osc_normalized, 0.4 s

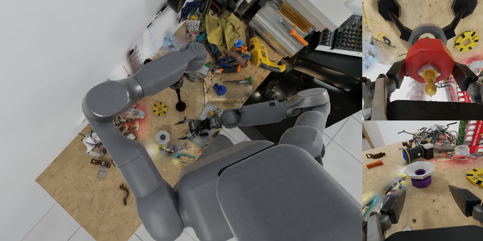R 235 91 47, 16 92 -35, 99 -17 0, 78. L 483 -6 174, 17 19 -97, -72 69 1, 70. Camera 172 95 1094, 11 -5 -99, -39 -92 0

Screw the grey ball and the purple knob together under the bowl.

[-0.024, 0.073, -0.046, -0.009, -0.016, 0.058, -0.76, 0.000, 0.000, 0.000, 0.000, 0.000, 0.000, 0.33]
